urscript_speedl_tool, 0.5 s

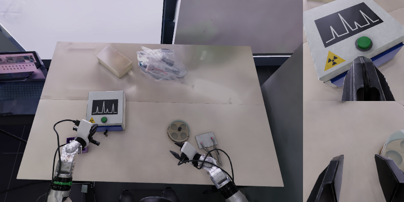R 108 925 208, -75 43 50, 56 1 83, 38. L -243 857 290, 33 51 79, 92 3 -40, 0. Camera 985, 0 90 43, 100 0 0

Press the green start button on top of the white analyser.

speedl(in_tool([0.000, 0.000, 0.000, 0.00, 0.00, 0.00]), a=5) # right
rq_move(137) # right
speedl(in_tool([0.036, 0.008, 0.059, 0.22, -0.03, -0.14]), a=5) # left
rq_move(255) # left
